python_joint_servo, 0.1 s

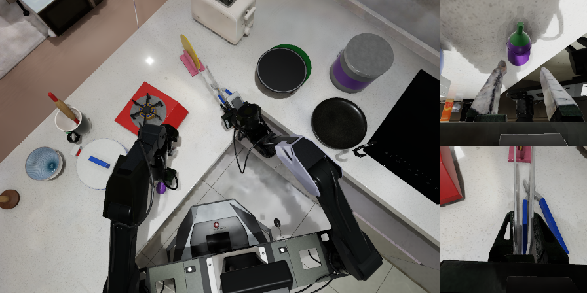R joints 28 142 -83 -39 -6 -1, 551 -59 66, 81 34 -49, 38 -92 -1, 24. L joints -22 142 -117 82 5 3, 315 210 58, -40 20 -90, -46 -89 1, 50. Camera 206 25 933, 23 -4 -97, -17 -98 0
right.servo_j([0.483, 2.485, -1.449, -0.680, -0.103, -0.019])
right.gripper.move(0.024)
left.servo_j([-0.391, 2.477, -2.035, 1.439, 0.094, 0.051])
left.gripper.move(0.050)

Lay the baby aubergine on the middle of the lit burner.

right.servo_j([0.484, 2.484, -1.449, -0.678, -0.103, -0.018])
right.gripper.move(0.020)
left.servo_j([-0.388, 2.477, -1.992, 1.396, 0.095, 0.058])
left.gripper.move(0.049)
